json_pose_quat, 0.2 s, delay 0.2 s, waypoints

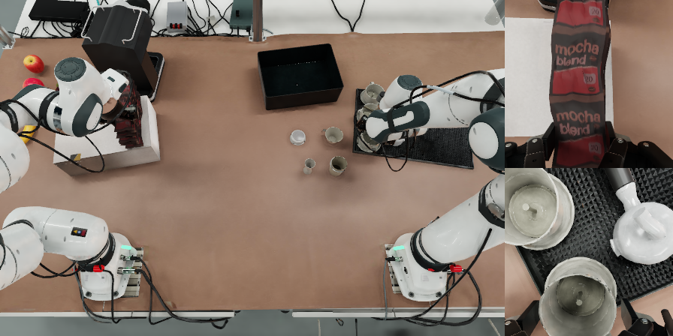R 423 -429 50, 0 0 -100, -54 -84 0, 89. L 389 456 244, 21 4 -98, 18 -98 0, 57. Camera -191 18 1187, 40 1 -92, 0 -100 -1
{"right": {"position": [0.423, -0.429, 0.050], "rotation": [0.001, 0.960, -0.282, 0.002], "gripper": 0.089}, "left": {"position": [0.389, 0.456, 0.244], "rotation": [0.011, -0.990, -0.089, -0.105], "gripper": 0.057}}

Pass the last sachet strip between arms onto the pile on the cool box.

{"right": {"position": [0.426, -0.429, 0.049], "rotation": [0.002, 0.960, -0.282, -0.001], "gripper": 0.081}, "left": {"position": [0.381, 0.459, 0.243], "rotation": [0.007, -0.991, -0.077, -0.112], "gripper": 0.023}}
